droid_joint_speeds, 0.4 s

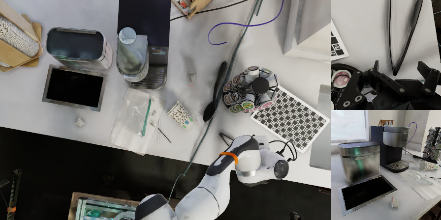R joints -36 27 -16 -102 28 121 -125, 455 -446 72, 18 24 -96, -85 53 -3, 89. Camera 442 -100 1526, 9 1 -100, 16 -99 1

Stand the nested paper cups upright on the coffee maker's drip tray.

[0.45, -0.50, 0.08, -0.45, -0.47, 0.21, 0.76, 0.00]
